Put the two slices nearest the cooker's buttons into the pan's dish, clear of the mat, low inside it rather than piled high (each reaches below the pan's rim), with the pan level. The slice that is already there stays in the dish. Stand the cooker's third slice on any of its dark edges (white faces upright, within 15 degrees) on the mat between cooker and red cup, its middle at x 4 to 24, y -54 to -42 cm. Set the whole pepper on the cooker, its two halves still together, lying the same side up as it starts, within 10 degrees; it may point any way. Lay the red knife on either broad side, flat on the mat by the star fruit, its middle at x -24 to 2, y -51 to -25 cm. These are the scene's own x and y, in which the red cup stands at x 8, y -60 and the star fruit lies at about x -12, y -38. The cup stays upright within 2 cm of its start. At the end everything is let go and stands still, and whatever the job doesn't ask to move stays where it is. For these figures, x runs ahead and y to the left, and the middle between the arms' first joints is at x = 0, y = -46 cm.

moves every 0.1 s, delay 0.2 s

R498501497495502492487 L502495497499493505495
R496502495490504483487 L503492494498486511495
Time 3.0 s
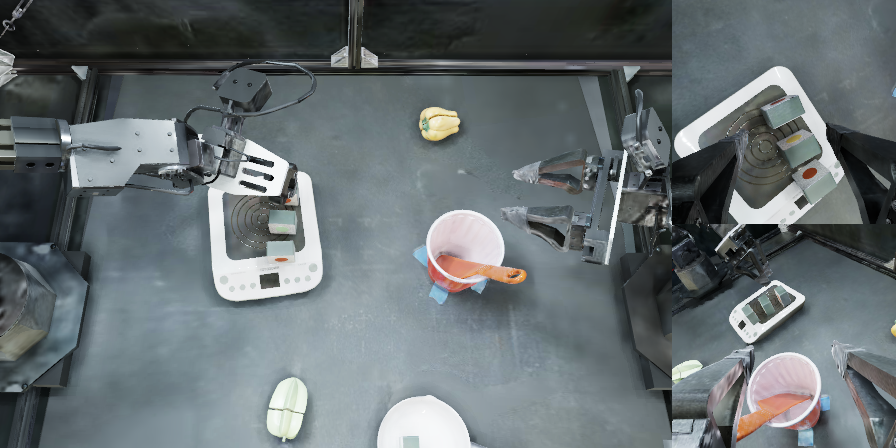C567 R546654323409525532539532586061 L473679343540586532588474461060

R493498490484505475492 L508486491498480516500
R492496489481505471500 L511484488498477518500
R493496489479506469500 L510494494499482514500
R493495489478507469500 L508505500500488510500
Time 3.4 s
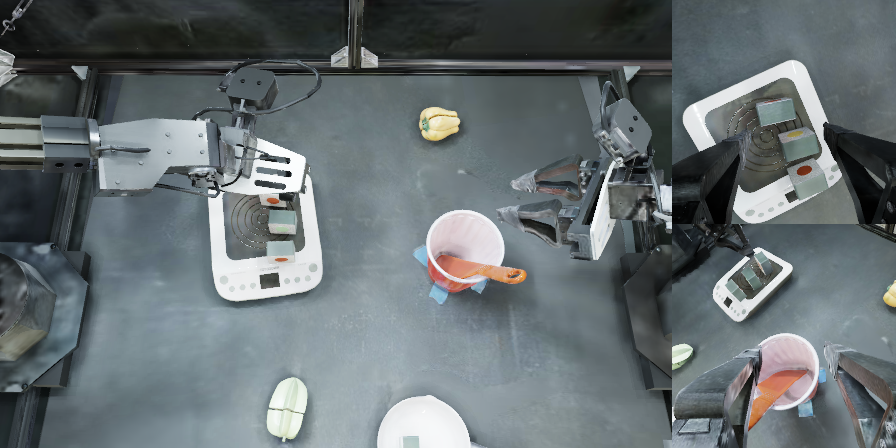C567 R545656322420550532552533579048 L472678341519592535597487481056

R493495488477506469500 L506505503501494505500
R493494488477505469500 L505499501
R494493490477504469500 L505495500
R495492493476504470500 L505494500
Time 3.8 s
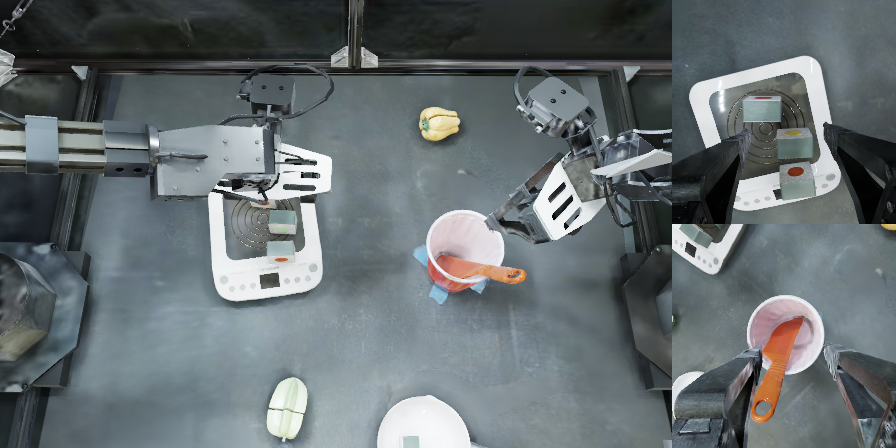C567 R543657319450585518571527565048 L473680340502593536600500495056

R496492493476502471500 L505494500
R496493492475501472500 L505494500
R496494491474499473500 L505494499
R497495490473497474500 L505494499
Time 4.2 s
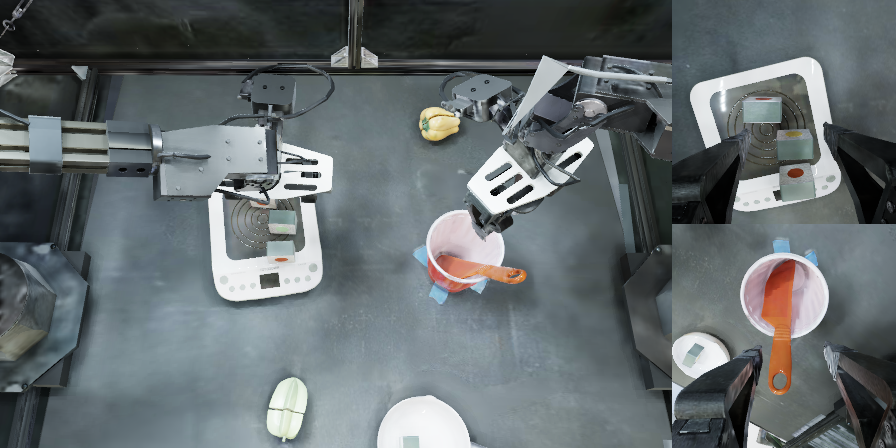C567 R542657316489599491582515556048 L473680340501593536600500496056

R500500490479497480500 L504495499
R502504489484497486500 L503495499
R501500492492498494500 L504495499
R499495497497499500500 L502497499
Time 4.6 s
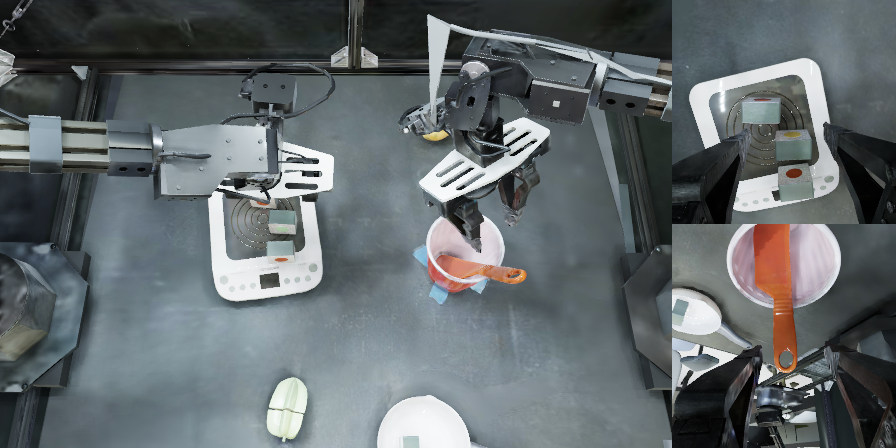C567 R541660313520591463584504554048 L473679340502593536600500496056

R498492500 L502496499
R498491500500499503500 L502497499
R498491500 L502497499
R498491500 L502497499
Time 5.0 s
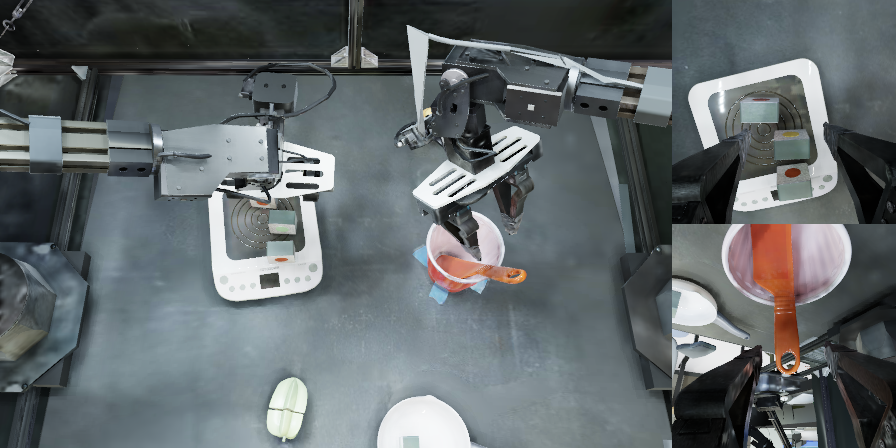C567 R541662311525587458583503555048 L474679340502593536600500496056

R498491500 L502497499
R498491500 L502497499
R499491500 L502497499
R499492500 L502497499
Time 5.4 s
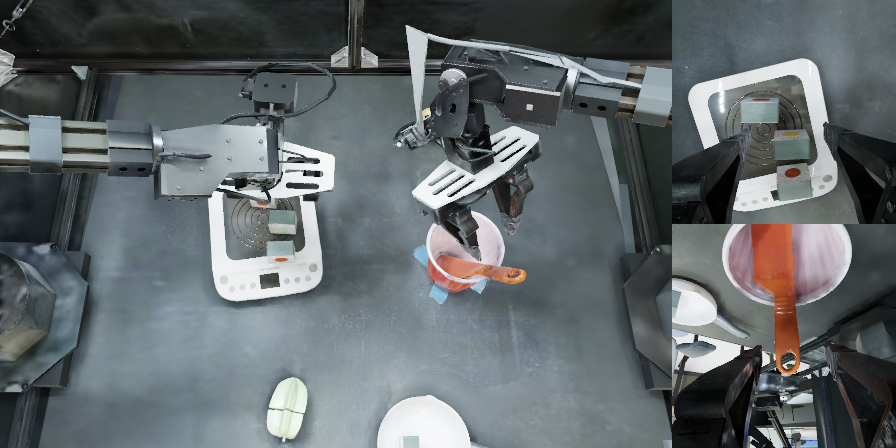C567 R541661312525587458583503555048 L474679340502593536600500496056

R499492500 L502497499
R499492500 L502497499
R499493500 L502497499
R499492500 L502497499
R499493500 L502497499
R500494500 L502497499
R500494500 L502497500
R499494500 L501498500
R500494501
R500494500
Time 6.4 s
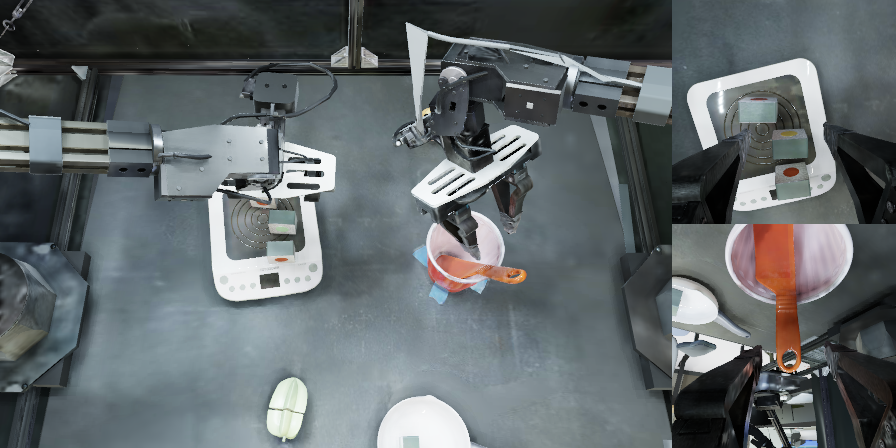C567 R541661312525587458583503555048 L474679340502593537600499496056

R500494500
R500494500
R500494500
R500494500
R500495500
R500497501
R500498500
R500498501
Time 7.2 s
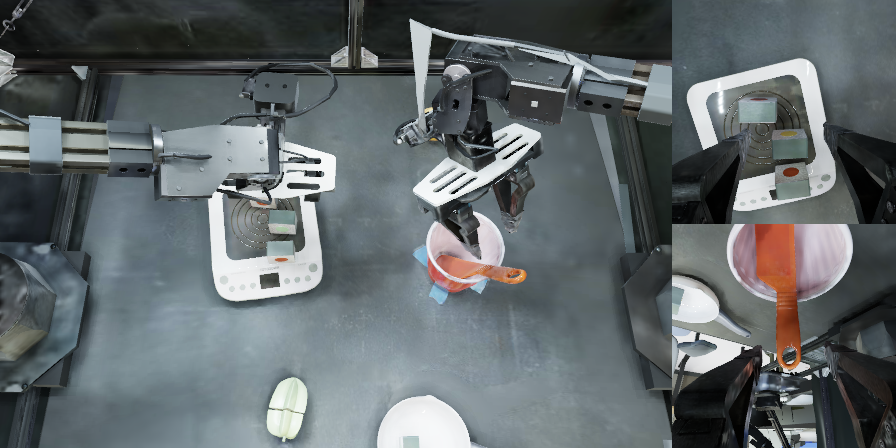C567 R541660311524588458583504555048 L474679340503593537600499496056

R500498501
R500498500
R500498500
R500498500
R500498500
R500498500
R500498501
R500498500
R502507494501498499500 L488501498499503500500
R504517487503495498500 L477501496499507500500
R508525484502495497500 L478512499500507500500
R510528482501496498500 L484523505500504500500
R510525486 L490530510
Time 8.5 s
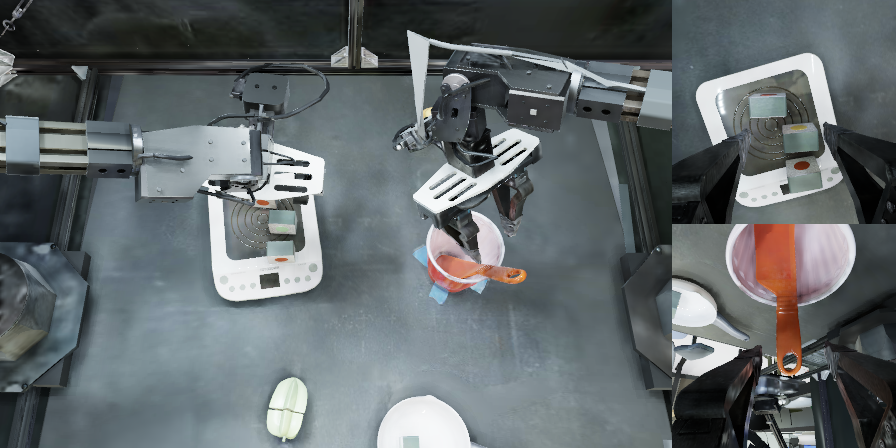C567 R541663310525588460582503557048 L471678339505593536600498491056

R510521489 L494533513
R507512493 L495531512
R505506495 L495528510
R504502496 L495518507
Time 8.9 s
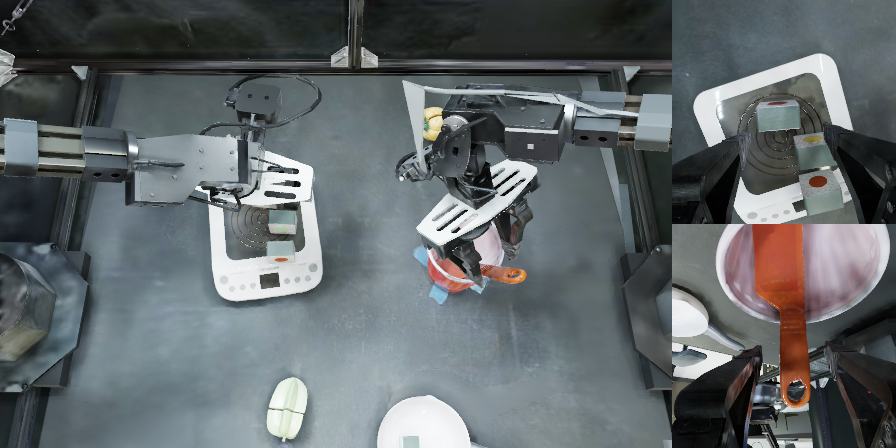C567 R544671306526588461581502559048 L469686341508593536599496487056

R503501496 L495512505
R503501497 L494509503
R503501497 L495508502
R503501496 L495507502
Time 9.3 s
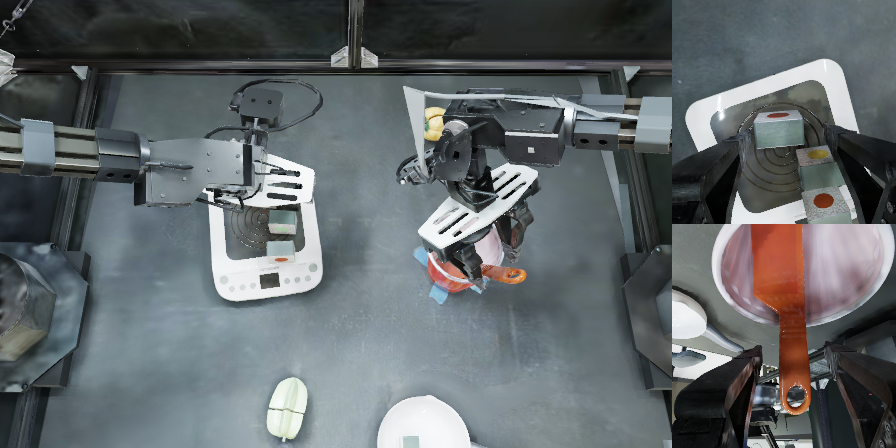C567 R544671306526588461581502559048 L469690343508593536599496487056

R503501496 L494507503
R503501496 L494507503
R503501497 L494507502
R503501497 L494507502
R503501497 L494507502
R503501497 L494507502
R503501496 L494507502
R503501497 L496506502
R503501497 L497504502
R503501497 L498502501
R503501497 L499502500
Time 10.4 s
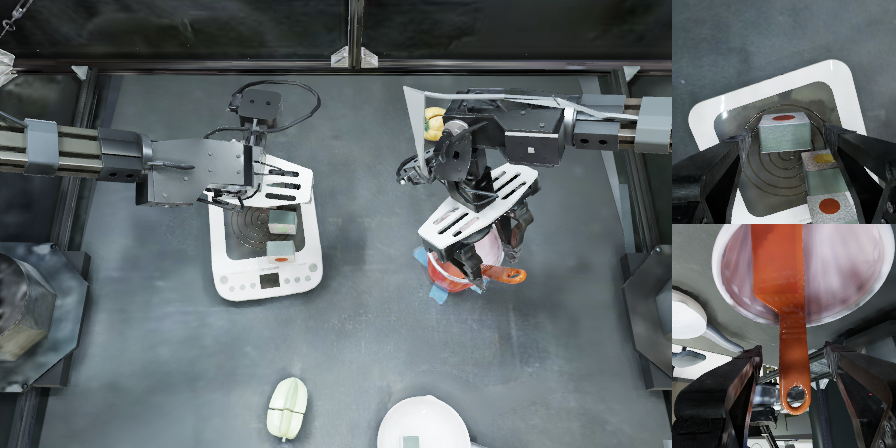C567 R544671306526588461581502559048 L468691343506593536599498488056

R503501496
R502500497
R502500498
R502500499
hold
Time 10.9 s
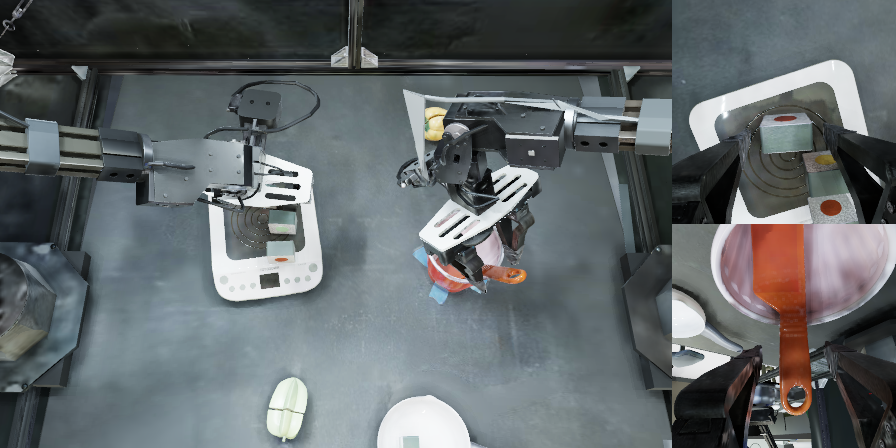C567 R544672305527588461581501559048 L468691343506593536599498488056

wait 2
R501501499500500499460 L500500500500500500460
R501500500500500499460 L500500501500500500460
R501500500500500500467 L500500500500500500460
R500500500500500500478 L500500500500500500465
R500500500500500500478 L500499500500500500465
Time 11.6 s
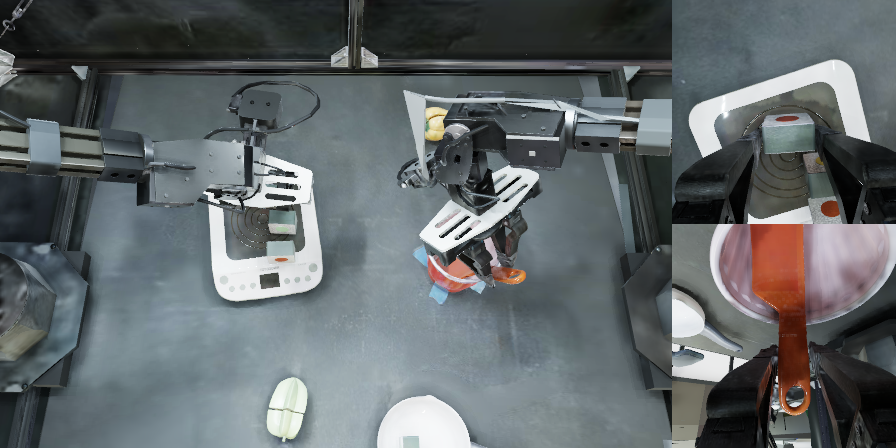C567 R544671305527588461581501559023 L468692343506593536599498488037

R500500500500500500478 L500499500500500500465
R500484501 L500491501
R498468502 L501483500
R497453502502500502490 L504473501
R497447501504501504490 L509464503
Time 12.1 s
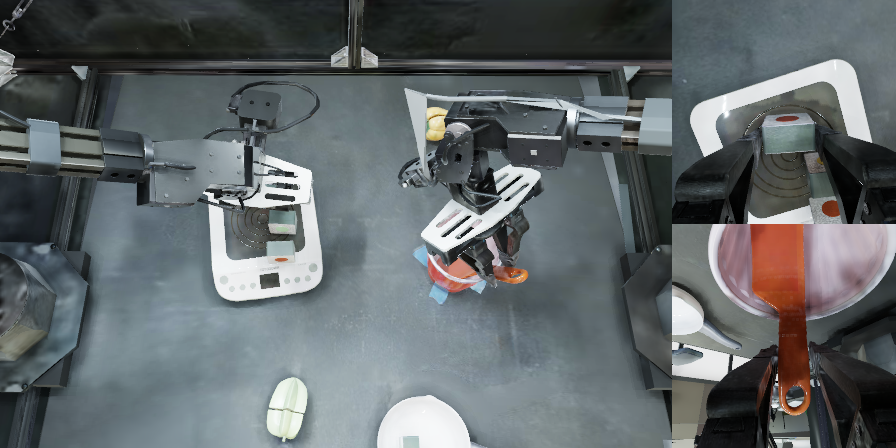C567 R545669305528588461580501560023 L467691343505593536599499489037

R501445495509500509490 L519465505
R502445489513498513490 L527469507501500497490
R487469483516491519490 L533480509
R471493480518484523490 L535491509
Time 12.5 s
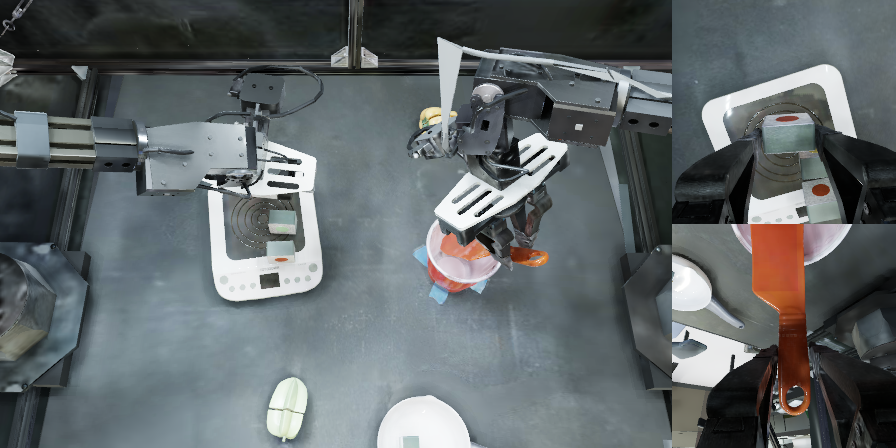C567 R545652304522592467580502560023 L470683344504593536599500489036

R455518479518479526490 L537497510
R449532480517477526490 L537499510
R447544483516477525490 L538498510
R446550486516478524490 L537498511
